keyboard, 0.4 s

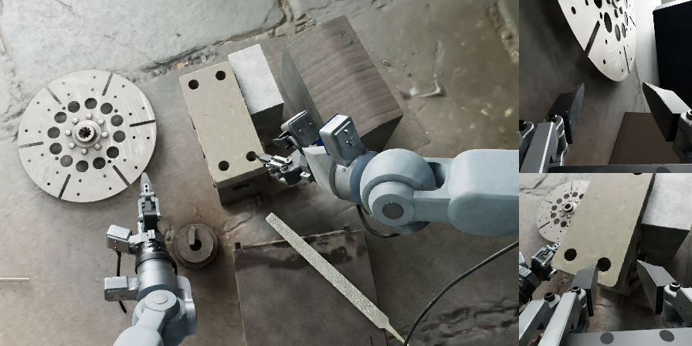R 15 1060 326, -55 74 40, 73 18 66, 39. L -225 1286 320, -20 39 90, 14 -89 42, 56. Camera 1331, 0 97 26, 100 0 0

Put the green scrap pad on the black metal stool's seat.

R> d35 f15 s18 q3 l2 L> d8 r6 s13 k5 e8 j7 x22
